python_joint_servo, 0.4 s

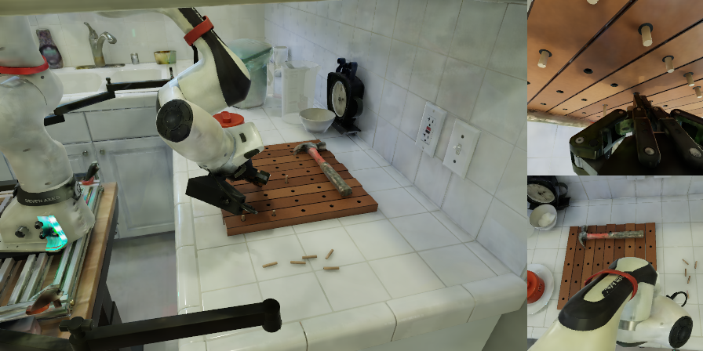R joints -9 4 -14 -145 79 138 -135, 491 -87 45, 49 49 -72, -70 71 0, 4. Camera 344 -796 500, 19 83 -52, 97 -23 0
arm.servo_j([-0.155, 0.063, -0.243, -2.528, 1.375, 2.406, -2.351])
arm.gripper.move(0.004)

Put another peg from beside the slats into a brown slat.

arm.servo_j([-0.153, 0.085, -0.235, -2.515, 1.393, 2.409, -2.362])
arm.gripper.move(0.000)
